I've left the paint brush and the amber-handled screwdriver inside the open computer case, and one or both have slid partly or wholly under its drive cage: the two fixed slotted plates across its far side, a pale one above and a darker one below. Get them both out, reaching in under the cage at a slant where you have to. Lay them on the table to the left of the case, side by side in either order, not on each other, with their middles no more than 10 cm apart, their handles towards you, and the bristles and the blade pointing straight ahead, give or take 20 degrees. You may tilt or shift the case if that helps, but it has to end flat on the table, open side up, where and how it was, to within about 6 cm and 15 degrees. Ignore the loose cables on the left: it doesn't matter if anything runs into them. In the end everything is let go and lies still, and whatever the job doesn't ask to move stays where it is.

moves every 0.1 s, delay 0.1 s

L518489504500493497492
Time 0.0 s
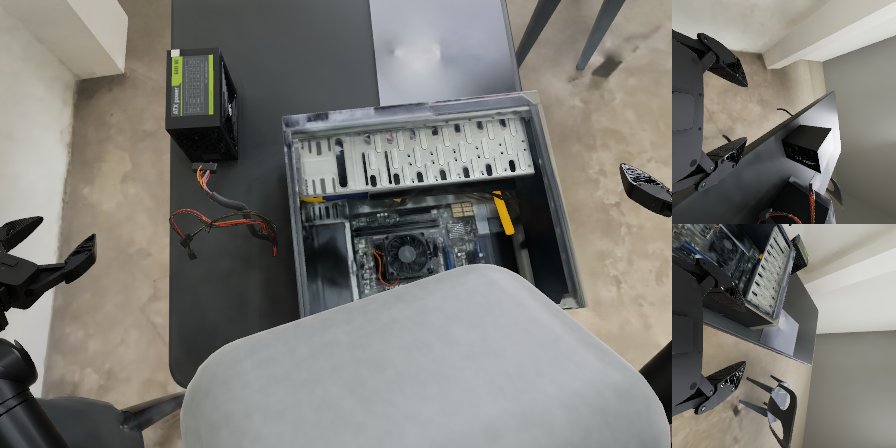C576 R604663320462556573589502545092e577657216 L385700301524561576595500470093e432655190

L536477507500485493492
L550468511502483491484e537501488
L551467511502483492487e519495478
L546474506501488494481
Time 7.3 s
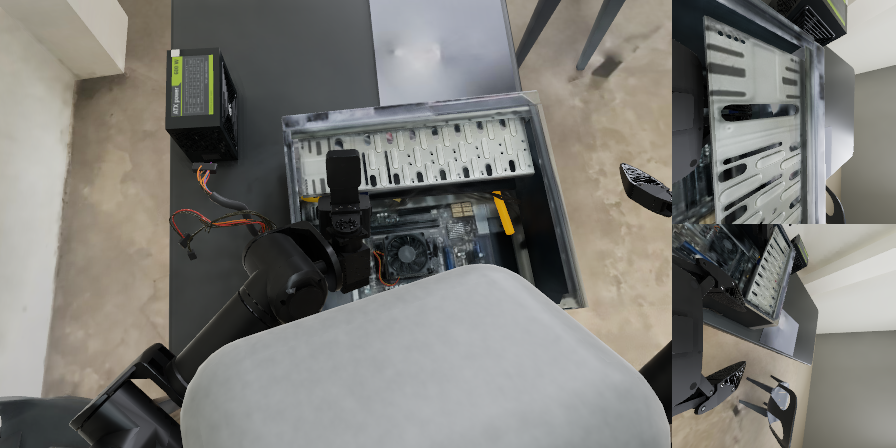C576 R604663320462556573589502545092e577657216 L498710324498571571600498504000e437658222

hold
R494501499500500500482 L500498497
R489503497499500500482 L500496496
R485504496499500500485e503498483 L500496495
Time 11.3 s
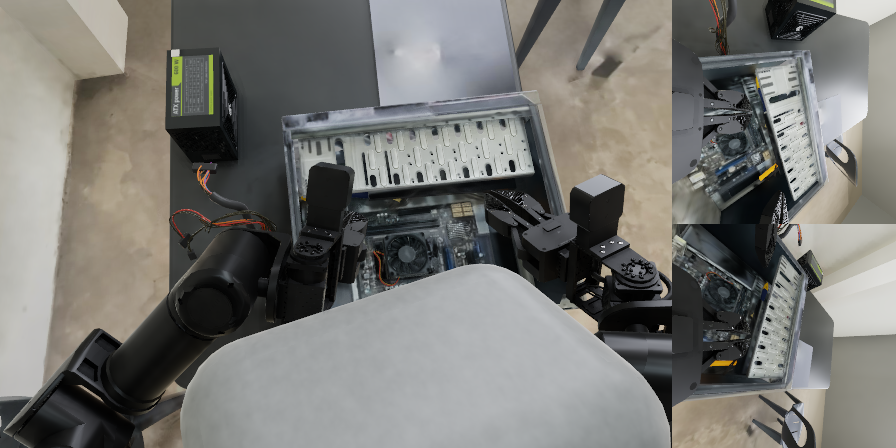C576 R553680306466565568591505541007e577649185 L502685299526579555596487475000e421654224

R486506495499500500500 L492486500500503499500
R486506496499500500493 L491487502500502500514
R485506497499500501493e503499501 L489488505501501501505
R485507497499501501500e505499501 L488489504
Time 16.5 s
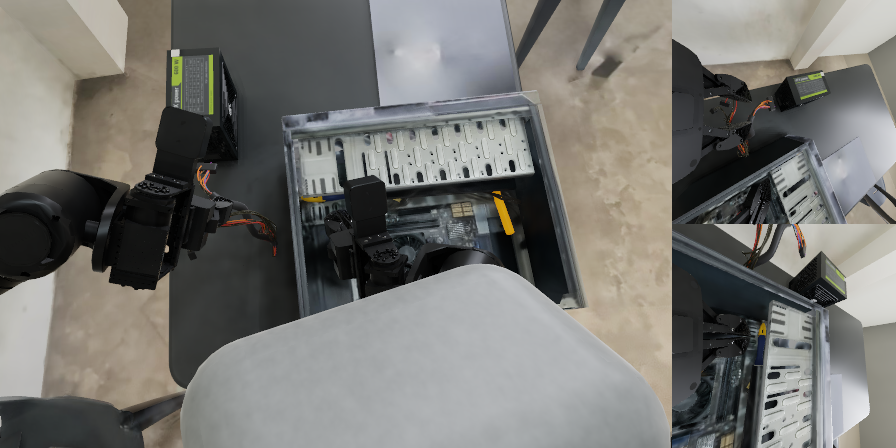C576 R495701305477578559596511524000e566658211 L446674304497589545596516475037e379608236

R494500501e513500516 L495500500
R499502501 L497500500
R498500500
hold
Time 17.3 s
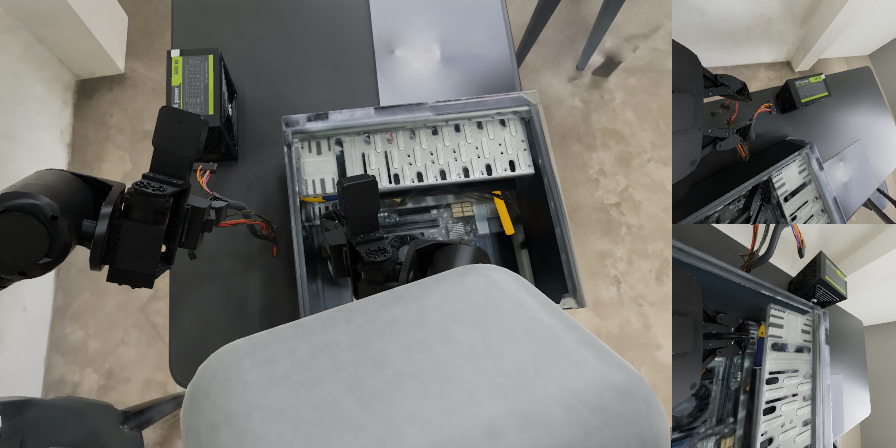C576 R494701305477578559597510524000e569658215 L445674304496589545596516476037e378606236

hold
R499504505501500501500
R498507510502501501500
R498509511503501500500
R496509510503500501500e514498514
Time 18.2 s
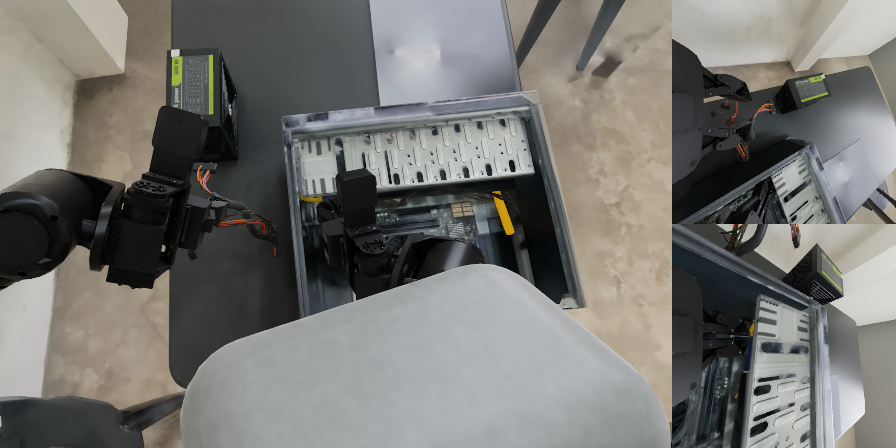C576 R492707312475574563596512524000e573658220 L445674304496589545596516476037e378606236

R498508512503501501500
R498509511503501501500e507498510
R497510511502500501500e507498512
R499508508
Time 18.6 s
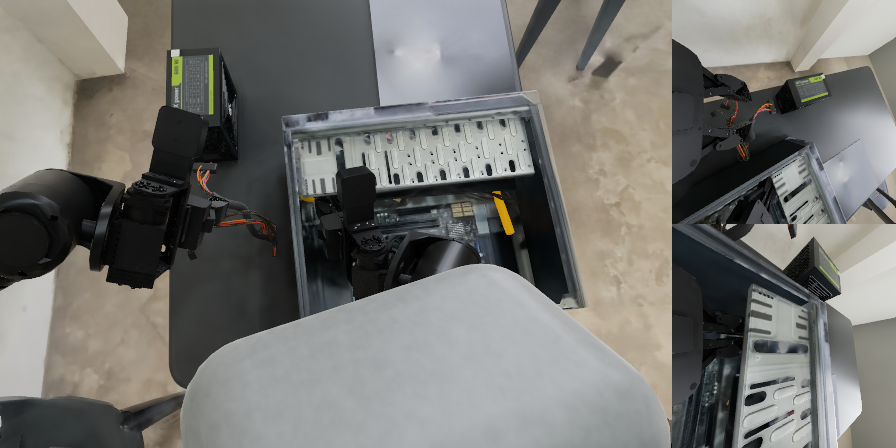C576 R491710317474571566596513523000e574657223 L445674304496589545596516476037e378606236

R498507508501500500500
R497508509
R497510510
R497509510e501498512
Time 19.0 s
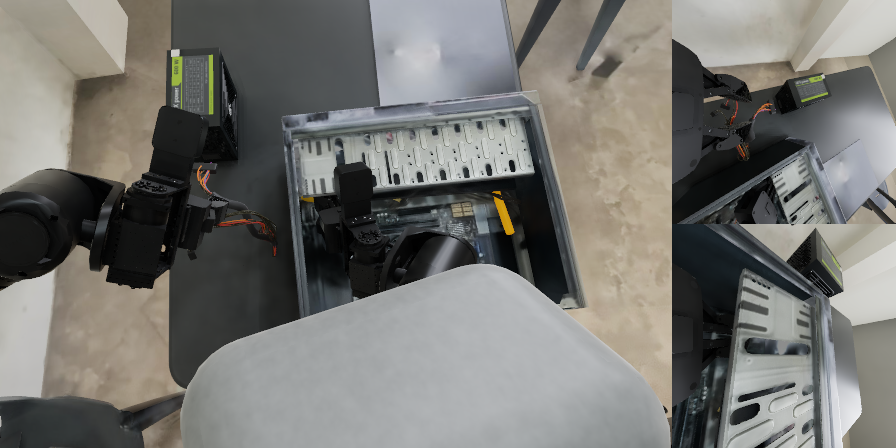C576 R490713321474570566596513524000e573657226 L445674304496589545596516476037e378606236

R496509510e502498514
R497510510
R498507507
R498505506
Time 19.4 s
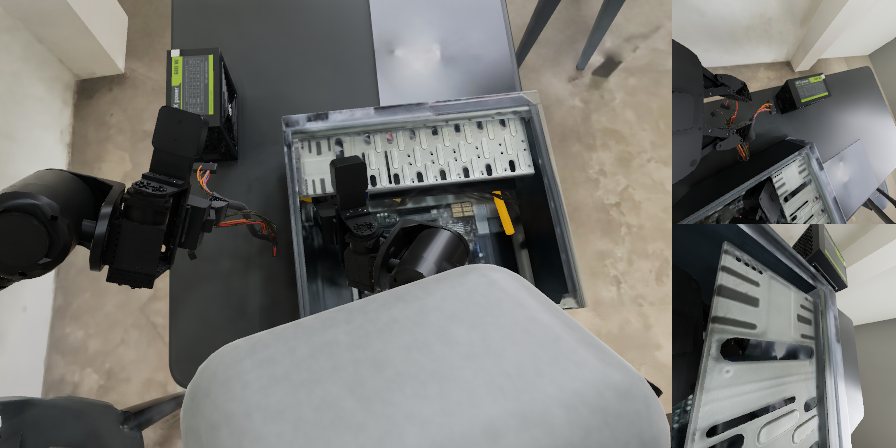C576 R489717324474570566596513524000e573657230 L445674304496589545596516476037e378606236

R498505506
R500504497497499501500e505498508
R502502489493499501500e509497508
R504500492495499500500
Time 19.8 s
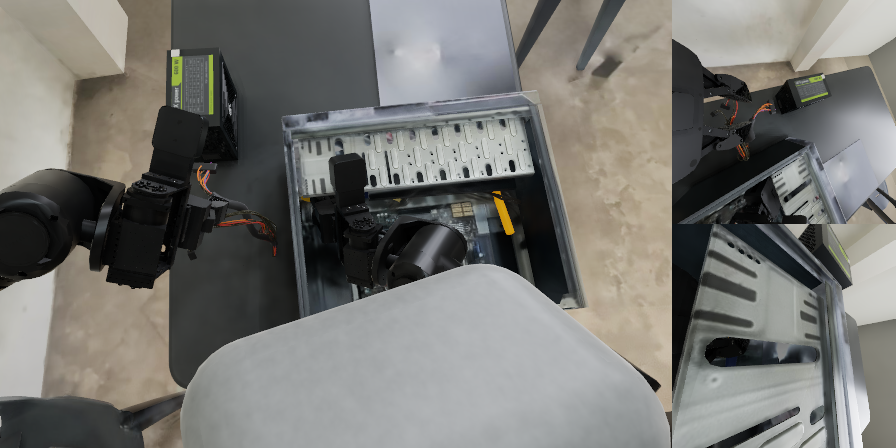C576 R488718323473573563596515524000e573656232 L445674304496589545596516476037e378606236

R503499491494499501500
R504500488492499501500
R504500492494499500500
R502501491494499501500
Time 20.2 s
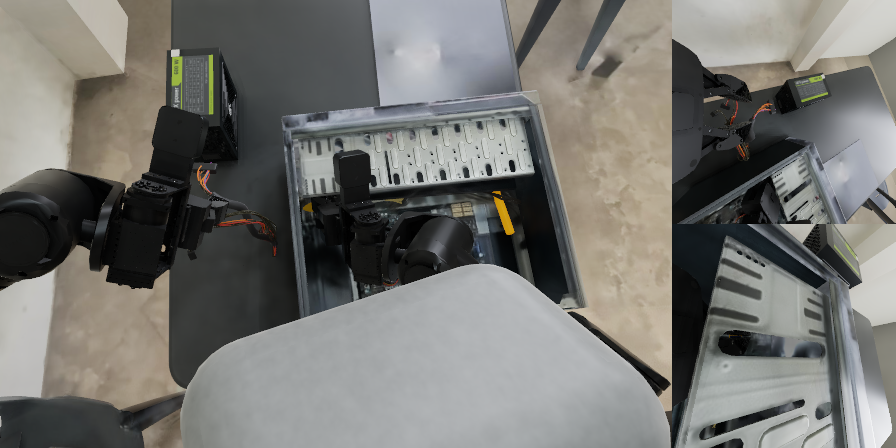C576 R489718319471578555595518524000e575656233 L445674304496589545596516476037e378606236

R499501488492499501500
R500501491493499501500e505497509
R497500491495499501500e506497508
R498501490496499501500
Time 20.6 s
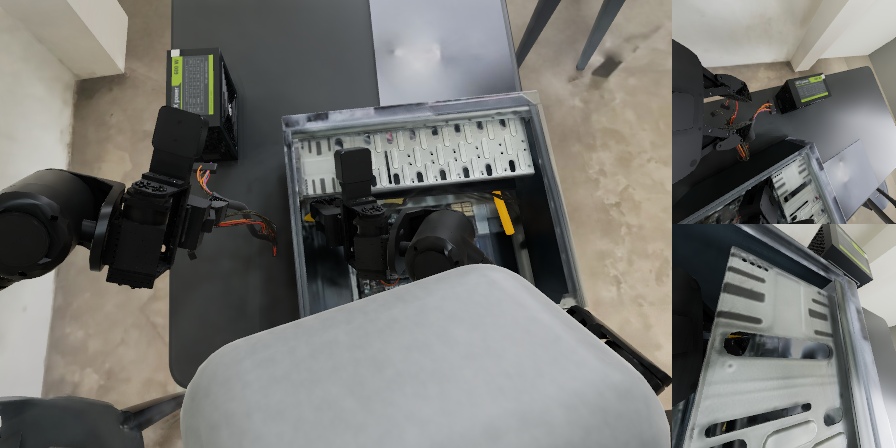C576 R488718315469582548595522523000e575655235 L445674304496589545596516476037e378606236

R497501489496499501500
R498502488496499500500
R497502485496499500500
R497503486496499501500
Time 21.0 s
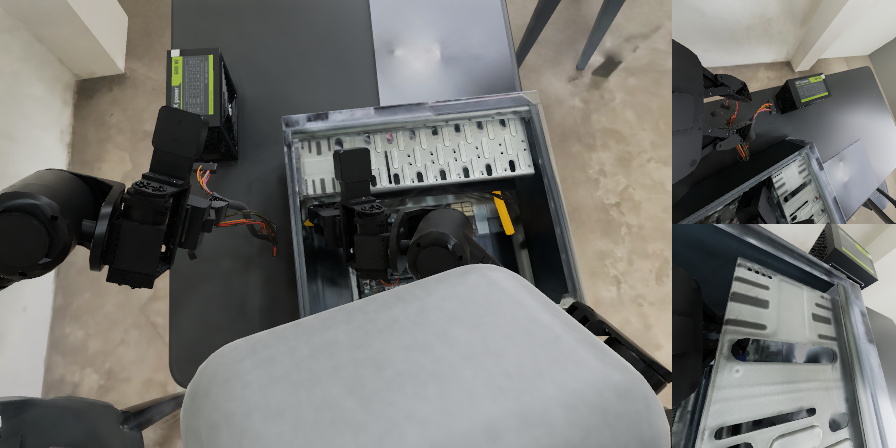C576 R486718311467584544594525523000e576655235 L445674304496589545596516476037e378606236

R501498490
R504493492e509498502
R505489493e510497502
R504486496
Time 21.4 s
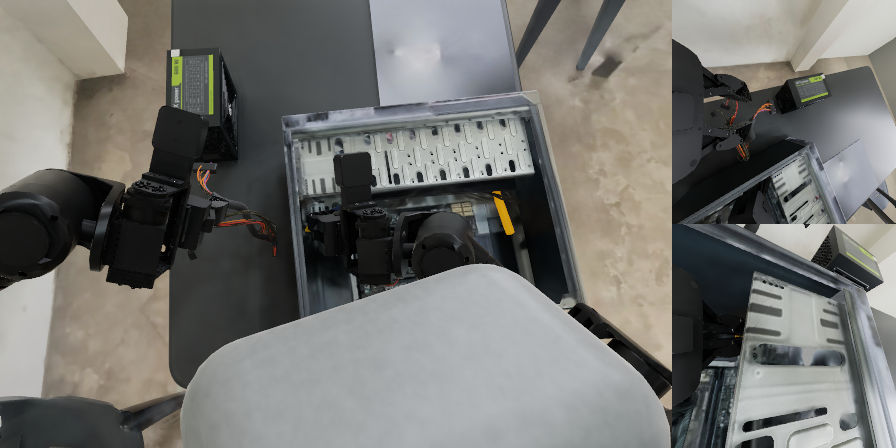C576 R487715307466585541594526523000e577655235 L445674304496589545596516476037e378606236

R506487494501500499500
R509491492501501497500
R510492491501501497500
R509492491501501498500
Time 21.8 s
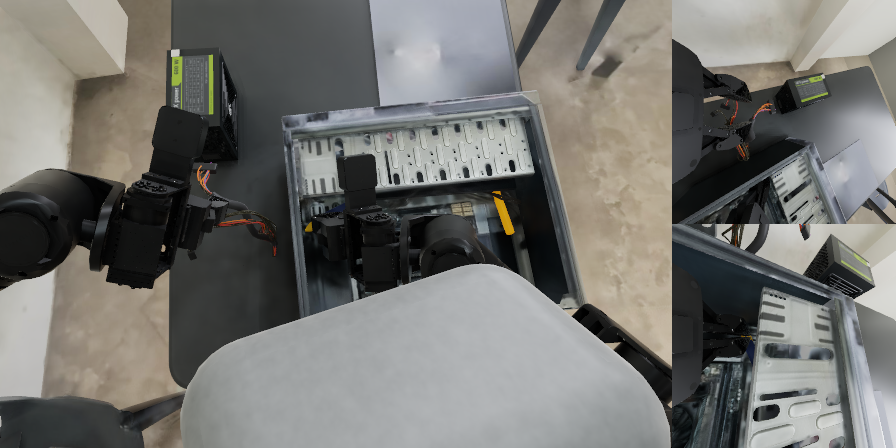C576 R489711305469585543595523523000e579655233 L445674304496589545596516476037e378606236

R510492491501502497500
R509492490500502497500
R508491490500501498500
R510492491501501498500
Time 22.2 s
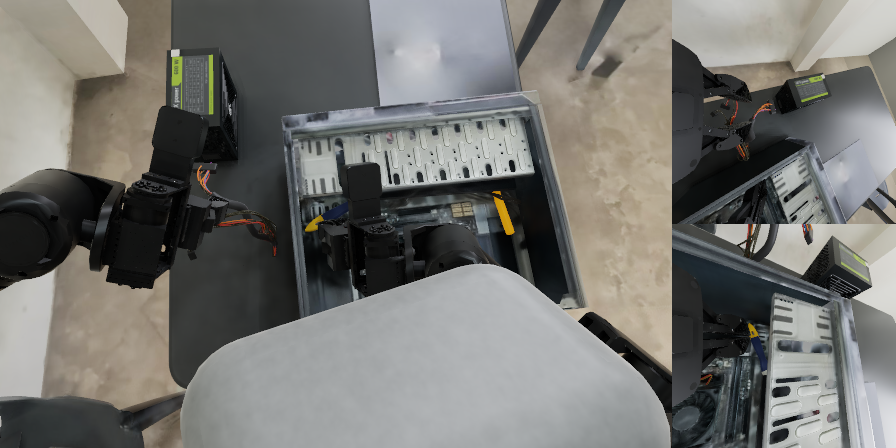C576 R493707301474586544596519521000e581655231 L445674304496589545596516476037e378606236

R507495495
R503499498
hold
hold
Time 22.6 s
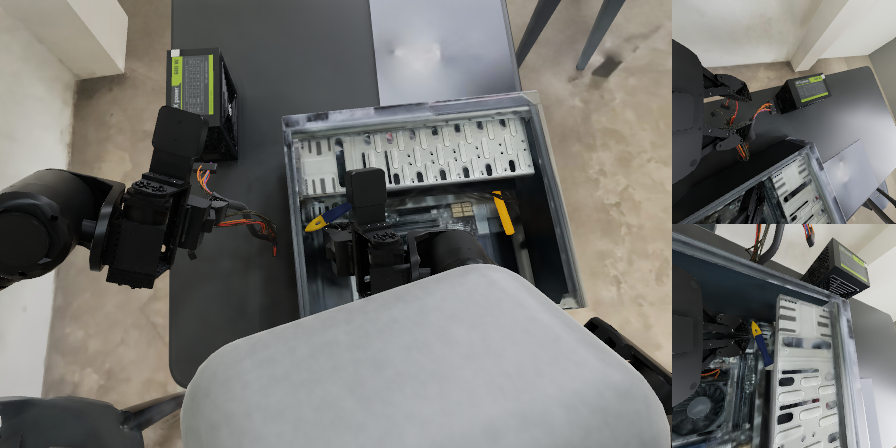C576 R495706300475586545596518521000e582655230 L445674304496589545596516476037e378606236

hold
R500502505
R499504511501499499500
R498506515
R497506514501498499500
R497506513501498499500
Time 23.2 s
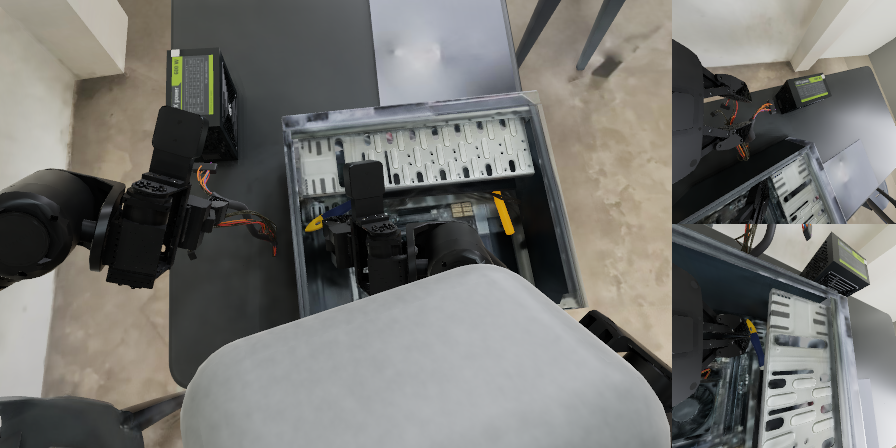C576 R494709305475585545596517522000e581654232 L445674304496589545596516476037e378606236

R498504510
R498506509501499499500
R497508510501498499500
R497508512501498499500
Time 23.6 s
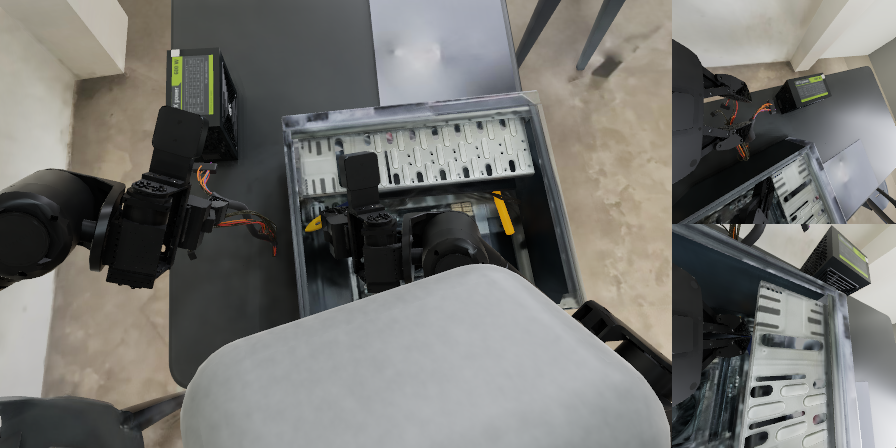C576 R493711309475585546596515524000e579654235 L445674304496589545596516476037e378606236

R497508512502499499500
R497506508
R497508505
R496511505
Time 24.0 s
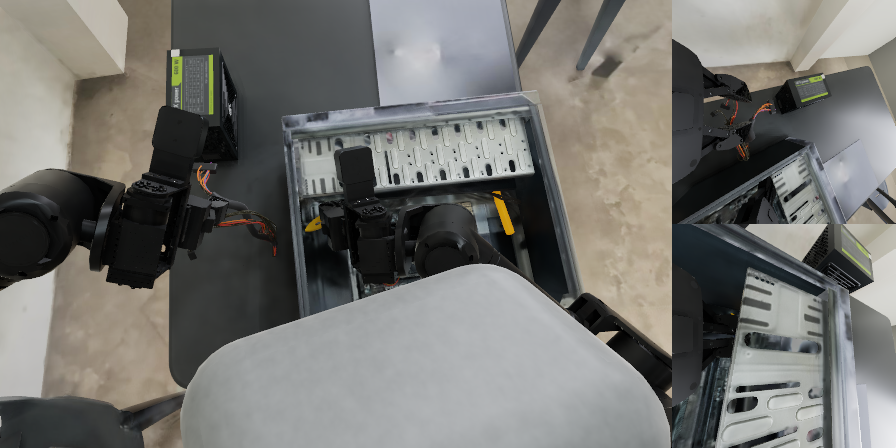C576 R492714313475584548596514525000e578654238 L445674304496589545596516476037e378606236

R497511504
R496510503
R496509504
R498506497495499500500e500497509
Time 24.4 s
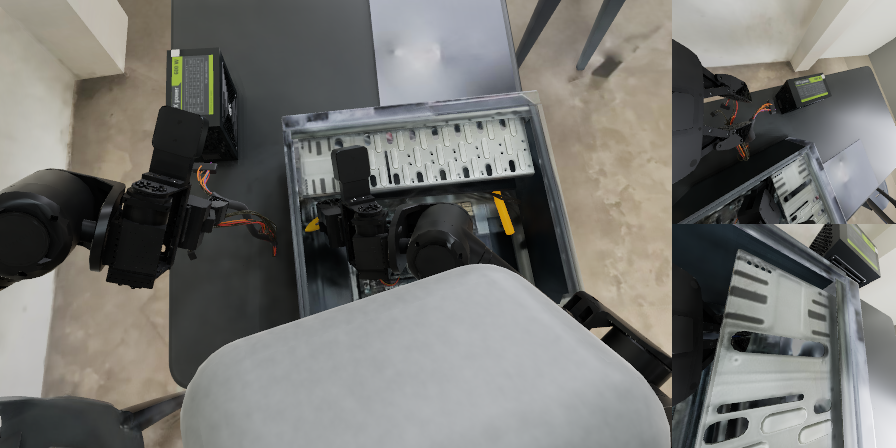C576 R491718315475584548596514525000e577654239 L445674304496589545596516476037e378606236

R500503489491498501500e502496511
R501501488493498501500
R500503487495498500500
R497504485495498500500
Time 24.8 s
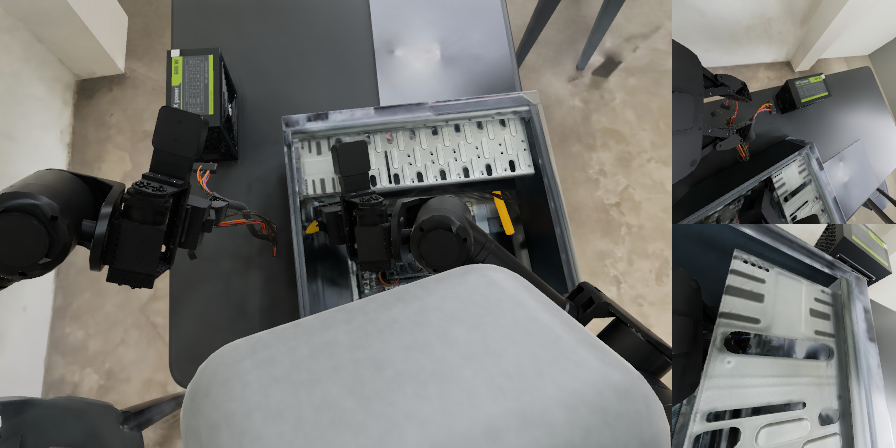C576 R490718311472588540595519525000e577653241 L445674304496589545596516476037e378606236

R496504483495498501500
R496505482495498502500
R497505481495498502500
R498505481495498501500
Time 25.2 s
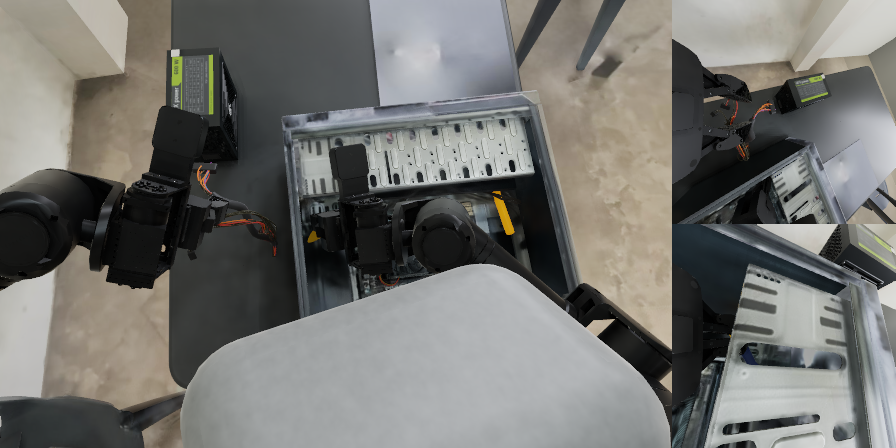C576 R488718306469589534594523526000e577653240 L445674304496589545596516476037e378606236

R499505482495498501500
R501499487496499500500
R503493492
R503488497e505497504
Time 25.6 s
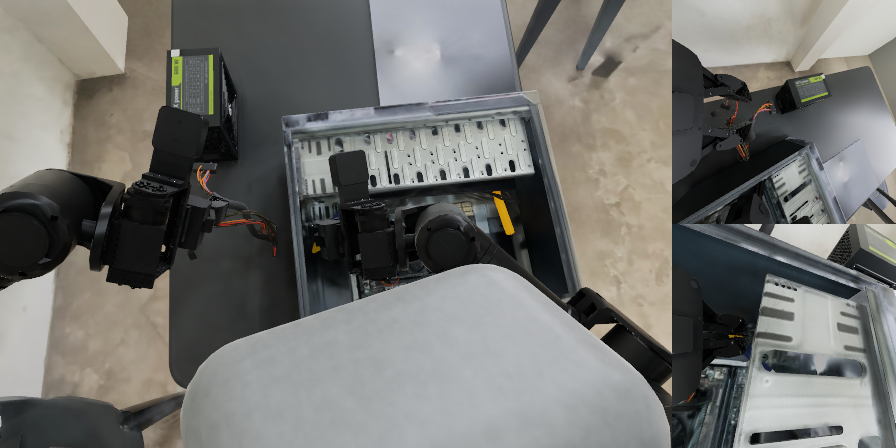C576 R488717301468590529593525526000e578653240 L445674304496589545596516476037e378606236

R502485500e506497505
R501488501
R504491499501500499500
R509492497502501497500
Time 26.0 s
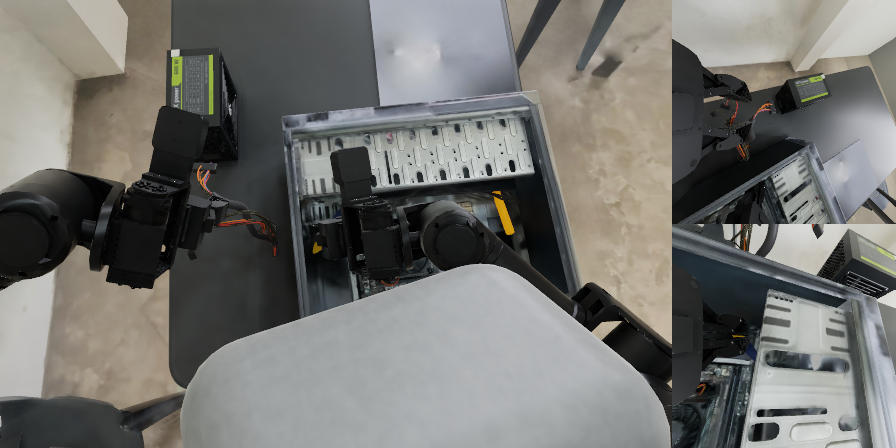C576 R489712301468590530593524526000e579653240 L445674304496589545596516476037e378606236

R512492495502501497500
R510491494502501497500
R512491496503501497500
R510491494502501498500
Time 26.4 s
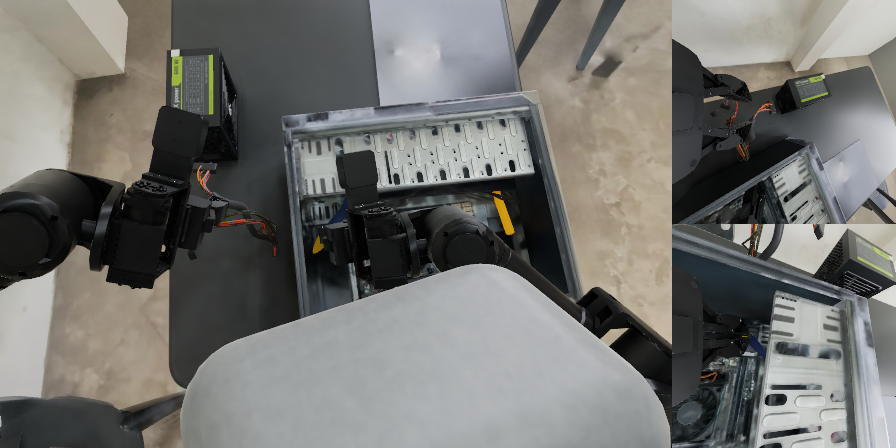C576 R493708299473590533595519525000e581653238 L445674304496589545596516476037e378606236

R512492495502502497500
R509493496502502497500
R505496497
R502499499
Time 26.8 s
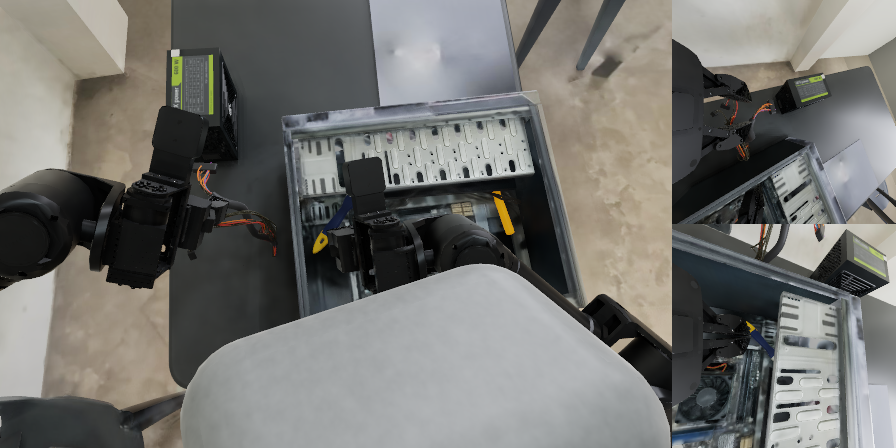C576 R497706298477590536596515524000e583653236 L445674304496589545596516476037e378606236

hold
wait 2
R505498502499499500514 L506500499499501500500
R509495503499499499510 L512499499499503499500
R513493507499499498509 L516499500499504498500
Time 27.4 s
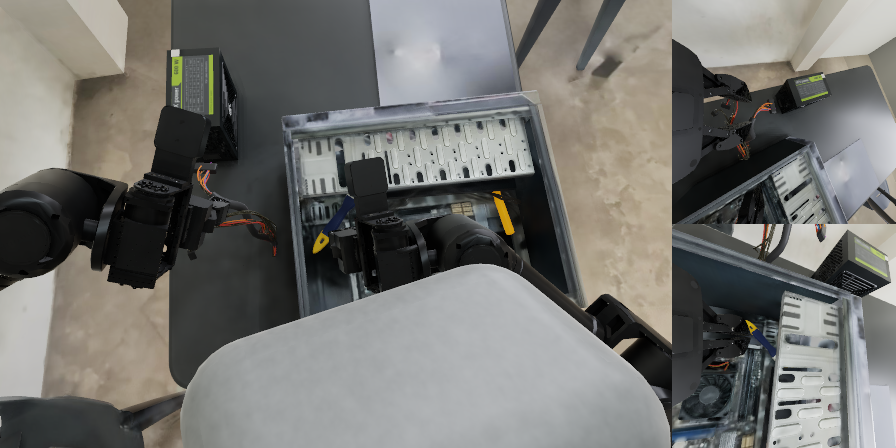C576 R499705298477591535596515524008e584652237 L447674303497589545595516474037e379607237

R511492505499498499500 L515498500499504498500
R513493507499498499500 L516498499498503498500
R512493506499498498500 L516499499499503498500
R512493507 L515499500499504498500
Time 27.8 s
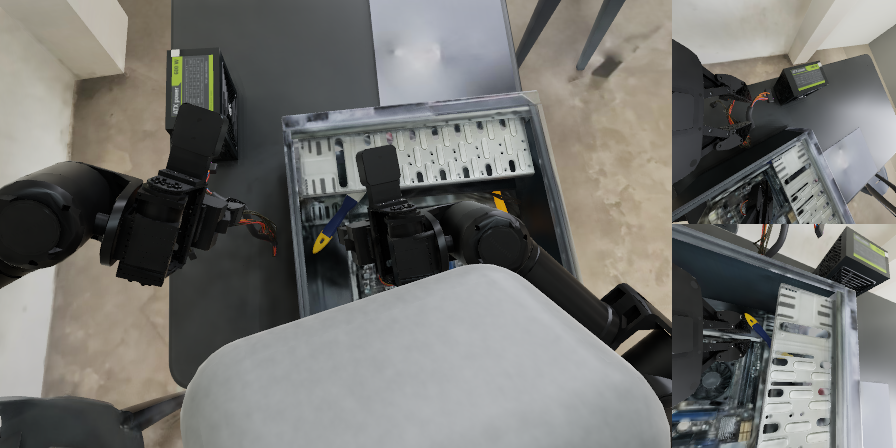C576 R503703299478592532595514526009e588650240 L453673303502590543594513469037e381608240

R511494506499499499500e512491512 L514499500499504499500e504496510
R513496504499499498512e514490512 L514498500499503499500e504495512
R514498504500499497512 L515498499499503499500
R513500501500500497510 L516499499499503498500
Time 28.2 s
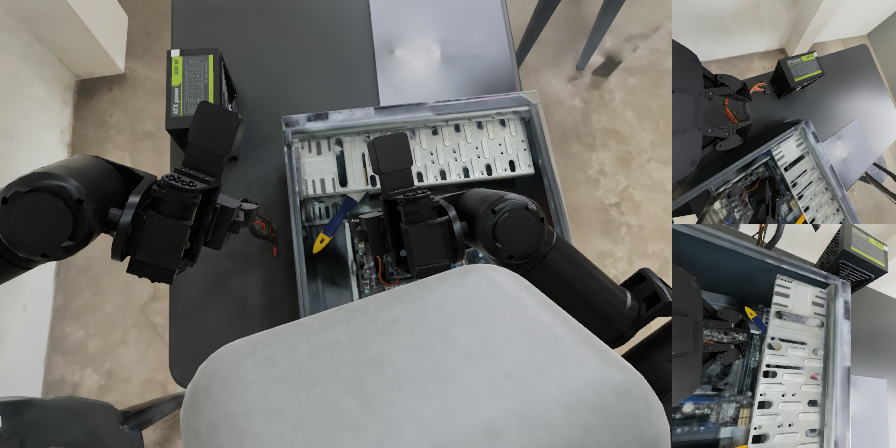C576 R508701301480593531596512527018e591647243 L459672303506591542593511464037e383608244

R513500501500500497500 L516499500499504498500
R514499502499499497500e512490509 L515499499498504498500
R514499502499499497500e514487511 L515498499498503498500
R514499503500500496500 L515498500499503499500e506495512
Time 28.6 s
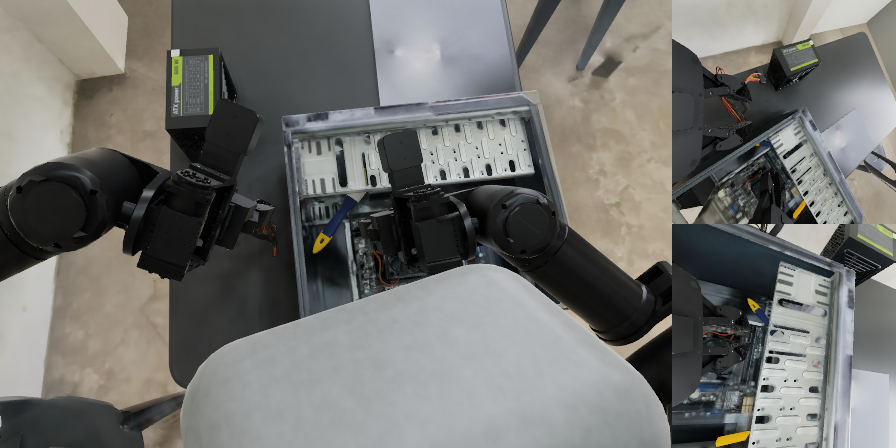C576 R514701302484594530596508527021e595645245 L465672302510591540591508459037e385608247

R512500501500500497500 L514499500499504499500e505494511
R512499501500500497511 L514499499499504499500
R513499501500500497511e512488508 L515500499499503499500
R513499502500500497508e514486510 L516500499499503499500
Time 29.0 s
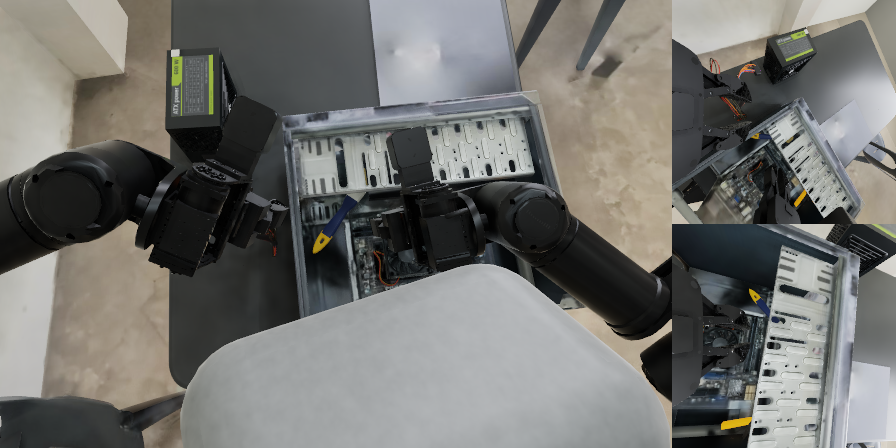C576 R519701302488595529596504526029e598641247 L471671302513592538589506455037e387607251

R514499502500499496500 L515500499499503499500
R513499501500499497500 L515499499498504499500e507495511
R514499501500500497500 L516499499498504499500e507494512
R514499501499500497500e511487507 L515499500499503499500
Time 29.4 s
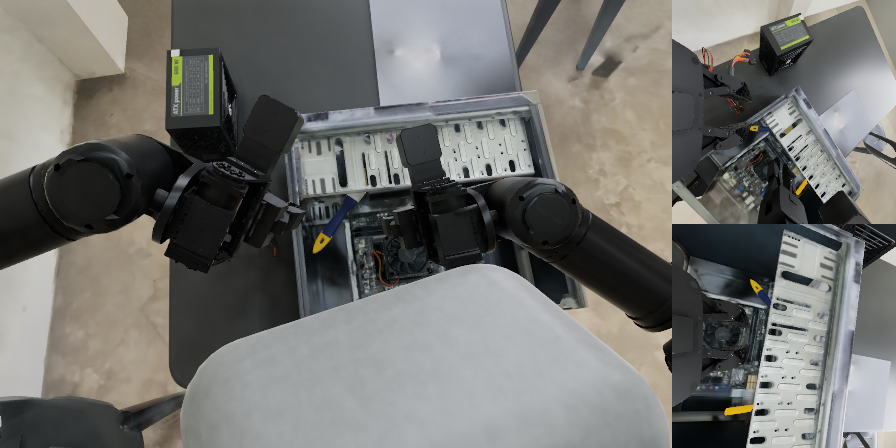C576 R525701302493595529596499526031e603637249 L477671301517592535587504450037e390608255

R513499501499500497500e511485509 L514500499499503498500
R513499503500500496500 L514501499499503499500
R512499501500500497500 L514502499499503500500
R514499501500500497500 L516502498499503499500
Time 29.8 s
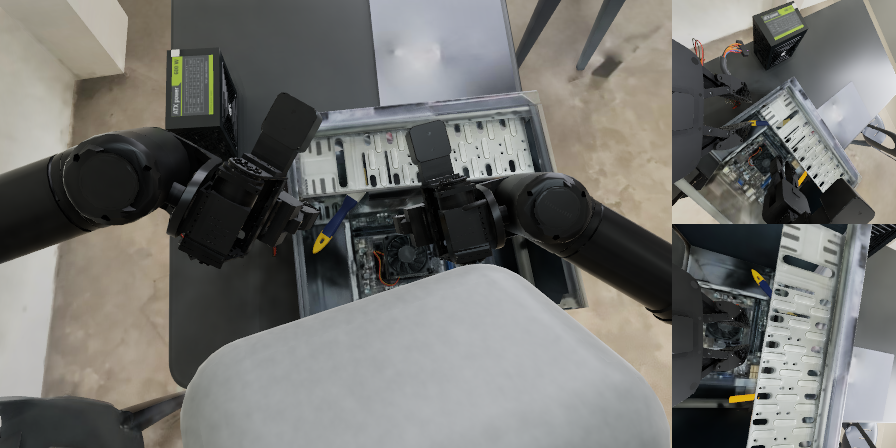C576 R530701303497596528597495526031e606633251 L482671301519592533584502446037e393607259

R515499501500500496500e510486507 L515502498499503499500e509495511
R514498502500500496500e510484509 L515502499498503499500e509494512
R514498502500499497500 L515502500499503500500
R513498502500500497500 L515503499499503500500
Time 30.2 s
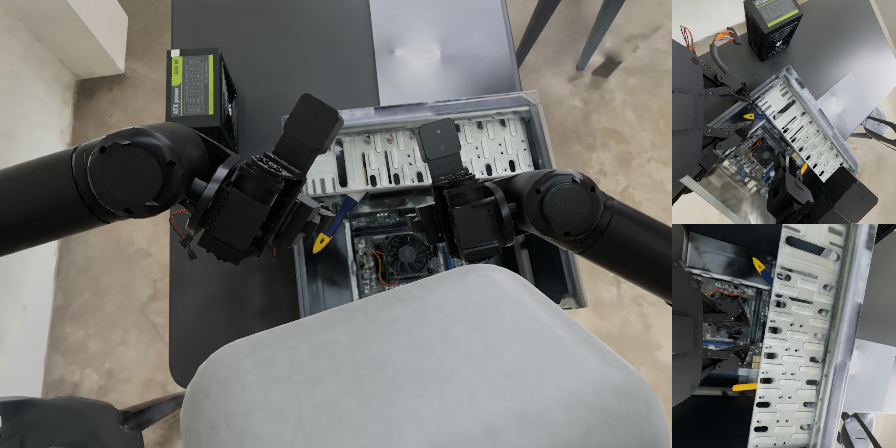C576 R536700304502596528596491525031e609629253 L488672300522592531582500443037e397607263

R512499501500500497500 L514503498499503500500
R512501501500500497500e506489506 L511506498499503500500
R513503501499500496500e506487507 L511509497
R514503501499500496500 L510511496498502500500
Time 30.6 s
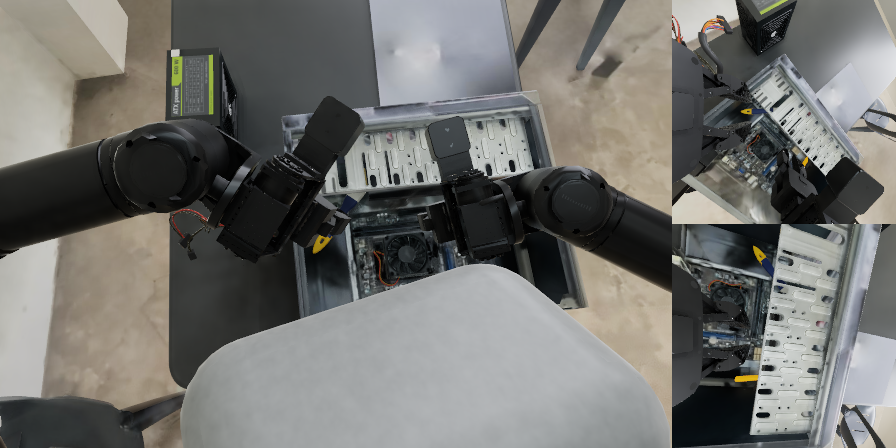C576 R541700304506596528596487525031e611626254 L493674299523593530580499440037e401608266

R514504502500500496500 L511512495498502501500e509500507
R515504501500500495500 L510512497498502501500e510499508
R514504501500500495500 L510511496
R514504501499501496500e504489506 L509511497499502501500
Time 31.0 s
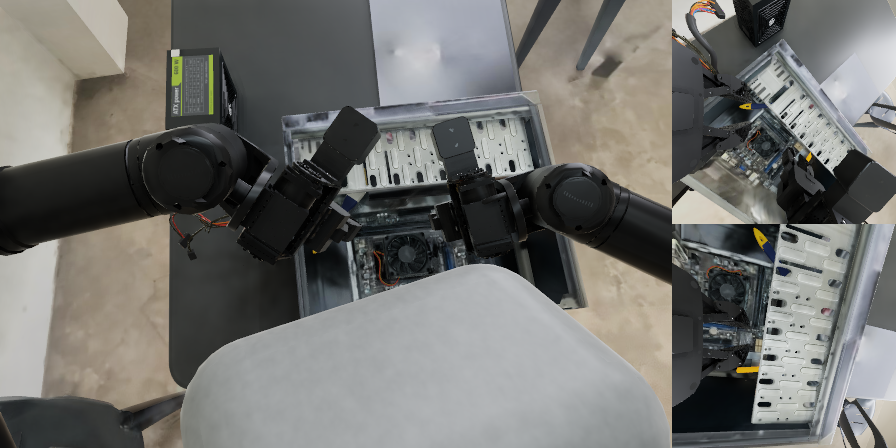C576 R547702305512595527595481525031e612623255 L497678298523594527578498438037e404609268

R513504501499501497500e505487507 L510511496
R513504502500500496500 L508512497499501501500
R513505501500500496500 L506514496498501501500
R514506501500500496500 L505515496498501502500
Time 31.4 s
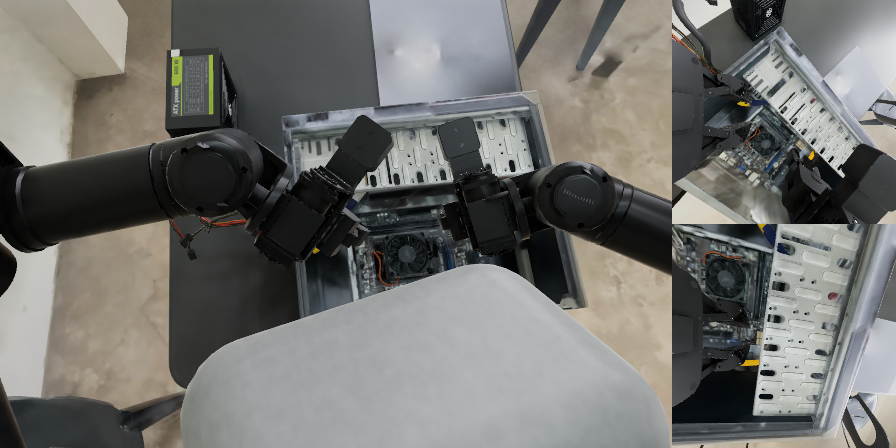C576 R552703305517595527594477524031e613621256 L500682297523594525577498436037e408611269

R515506501500500495500 L505515496
R514506500500501495500e502493505 L506515496499501502500
R513506501500501496500e502491506 L506515495
R514505502500500496500 L506515496499501502500
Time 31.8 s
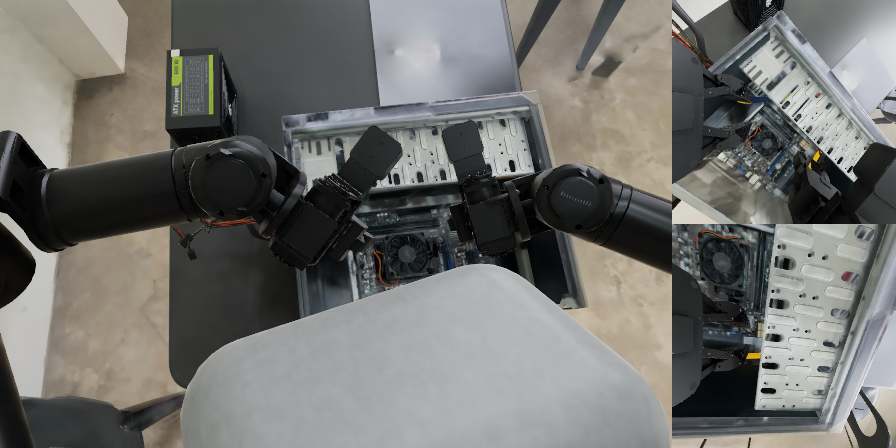C576 R557706305523594527593471523031e614620257 L502688295521595524576500435037e411613270

R513505501500500496500 L505514496
R513505500500500496500 L502514498499500503500
R514506500500500496500 L500515499499499504500
R516506499500500495500 L500516500499498504500
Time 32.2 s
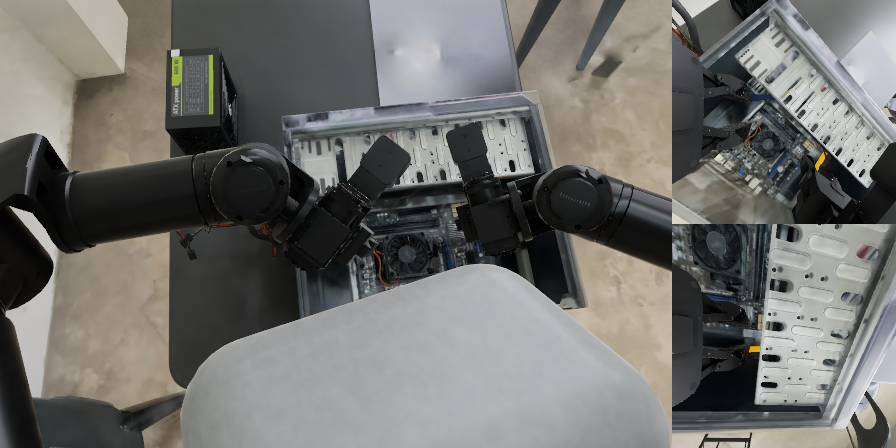C576 R562707306527592527591466522031e614618257 L503693295517596523576502435037e414616271

R516507498499501495500e501494504 L500516500499498504500
R515507498499501495500e501493505 L499516500499498504500
R514505501500500496500 L500515500499499504500
R513505501501500496500 L499514500500499504500
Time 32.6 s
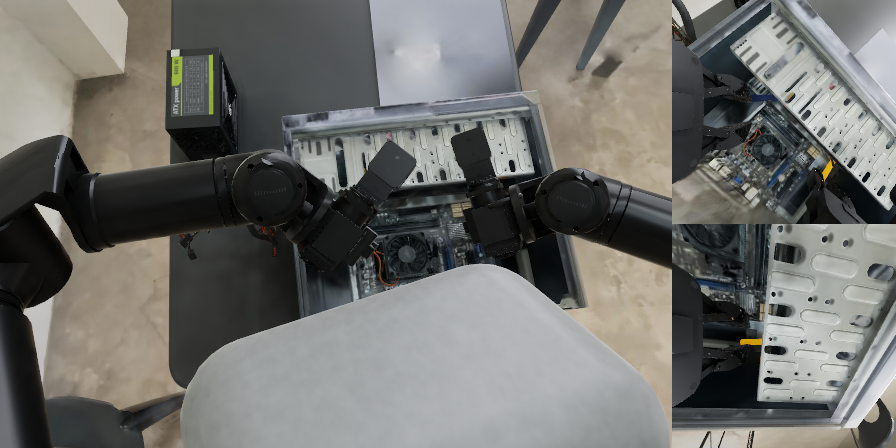C576 R568710306533591526589461522031e615617258 L502699295511597522578505437037e418617272

R512504500500500496500 L500512500500499503500
R507503499 L499511500500498503500e507497504
R502502499 L498509503500498503500e506495505
Re501493505 L496508503500499503500
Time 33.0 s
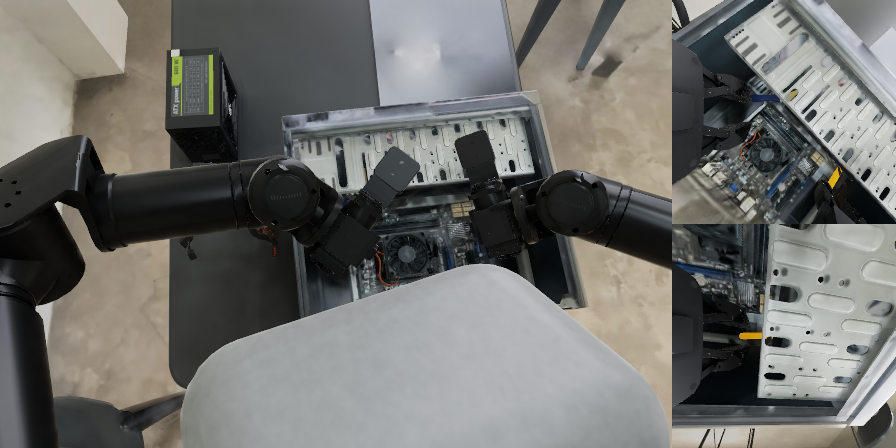C576 R571711306537589526588458521031e615617258 L502703296506597523578509439037e421618273

Re501492506 L497507503500498503500
L498507503500498503500
L499506502
L498506501500499502500
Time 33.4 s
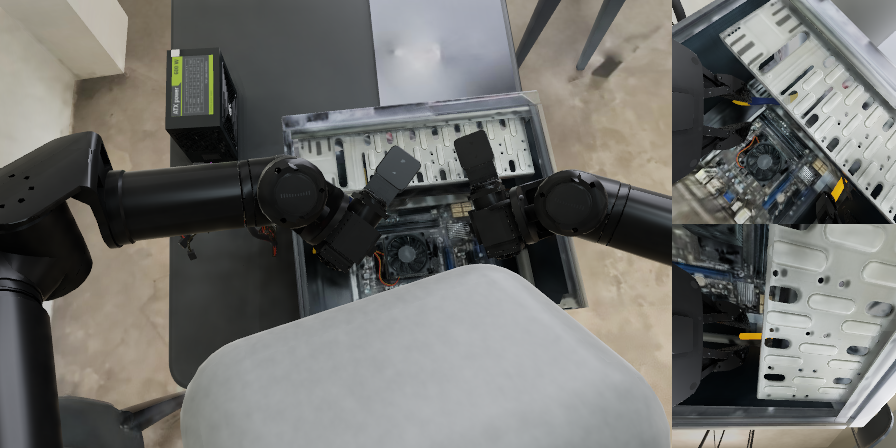C576 R571711306537589526588458522031e615615259 L501705297503597523579512440037e423617274

L498505501
L500505501500499502500e505494505
Re501492505 L499505502e505493505
Re501491505 L498504503501499502500
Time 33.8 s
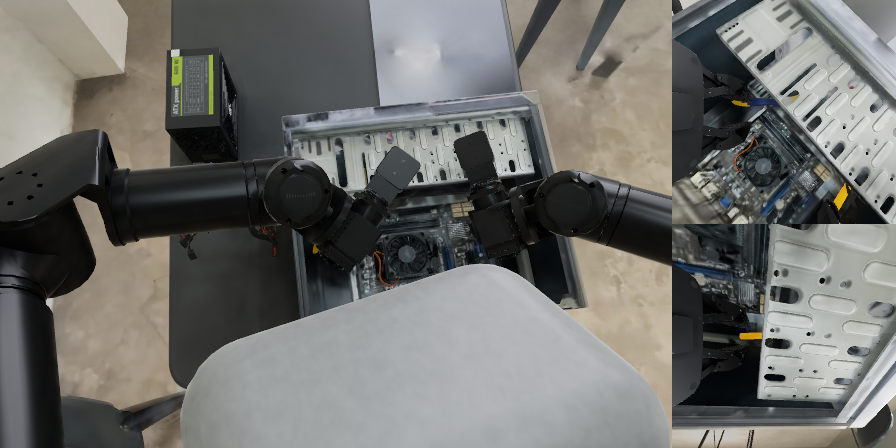C576 R571711305536589526588458522031e615615260 L500707297500597523580514441037e424617274

L497505502
L499505502500499502500
L499505501
L500504501500499501500
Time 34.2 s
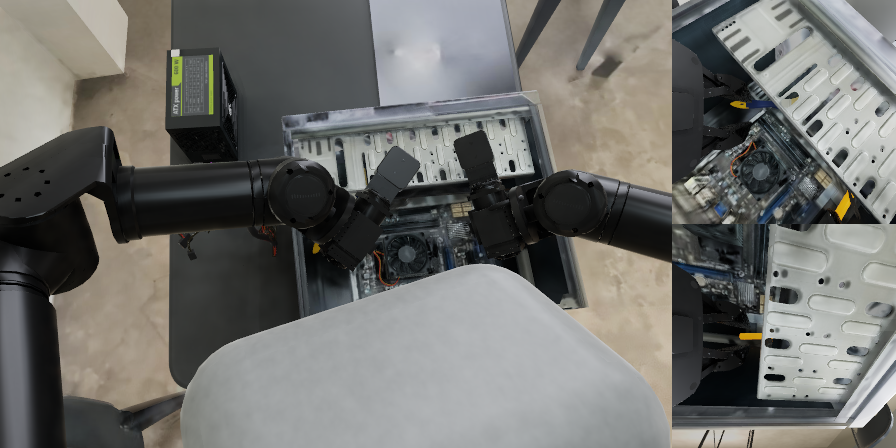C576 R571711306537589526588457522031e615613261 L499709299498597524580516443037e426616275

L499505501500498502500e505495504
Re500492505 L499505501e506494504
Re500491505 L499503502
L499502501
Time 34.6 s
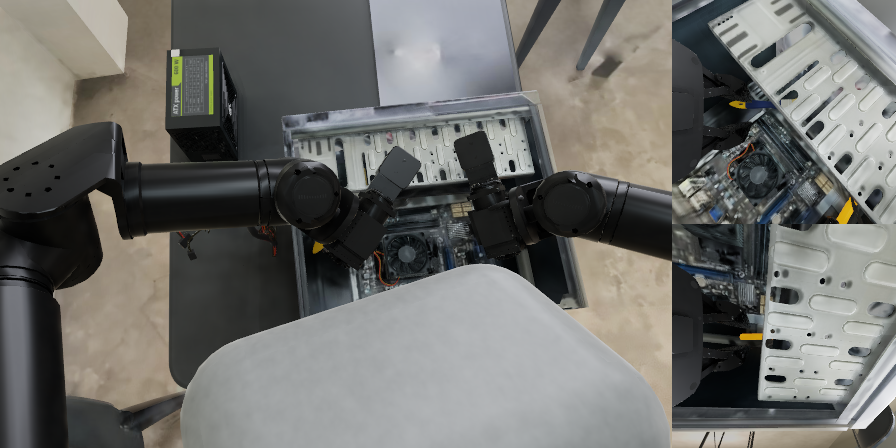C576 R571711306537589526588457522031e615612262 L499710299496597523581517444037e427615276

hold
hold
hold
hold
hold
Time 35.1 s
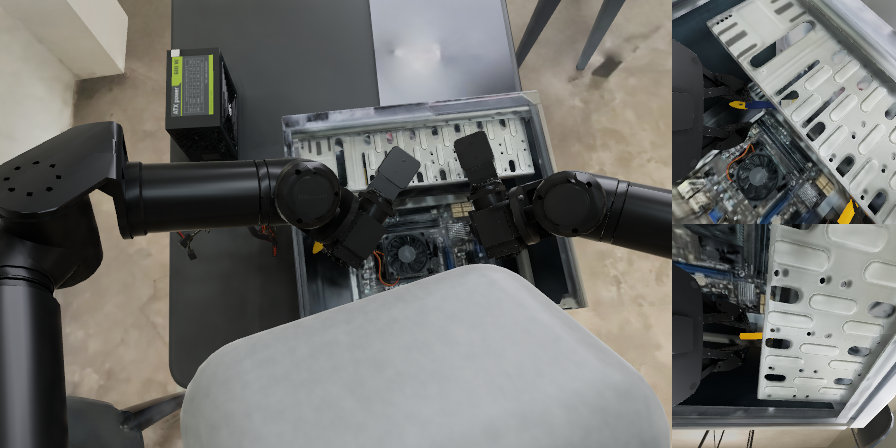C576 R571711306537589526588457522031e615611262 L499710299496597523581517444037e427615276

hold
hold
L495505505501500502500
L490510508502500503500
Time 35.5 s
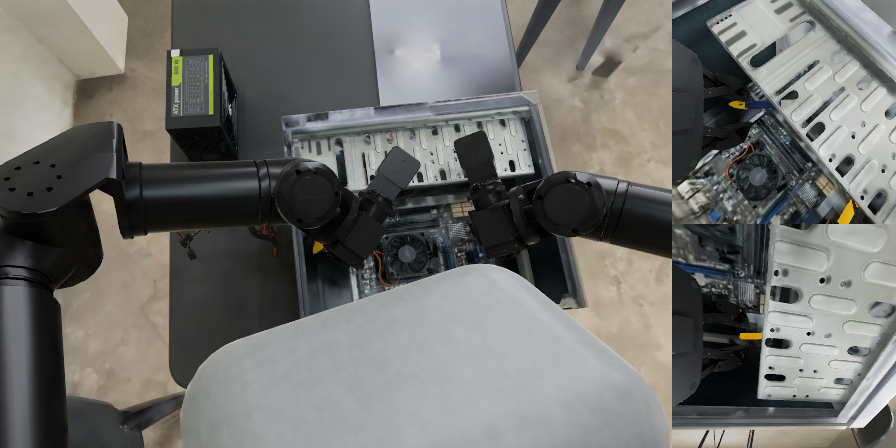C576 R571711306537589526588457522031e615611262 L498711300495597524581518444037e427616276

L489511507502500503500
L492508503
L496508502
L497508502
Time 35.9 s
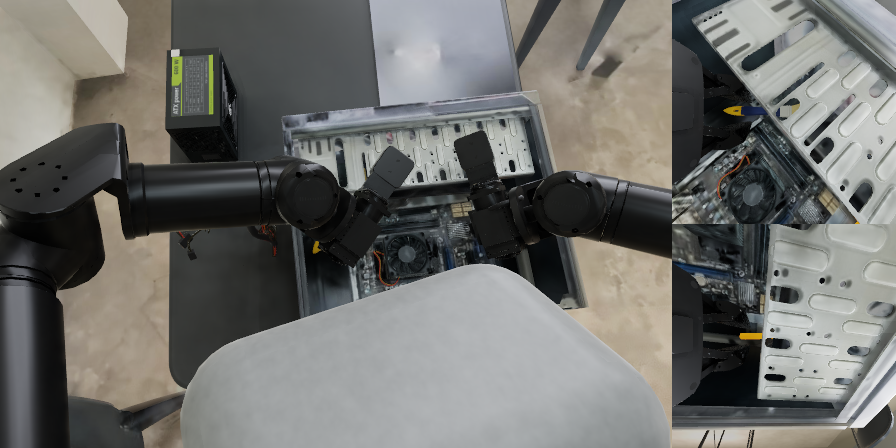C576 R571711306537589526588458522031e615611262 L495714303492596526580521445037e428616276

L498508501
L498507500
L499505500
L499505500
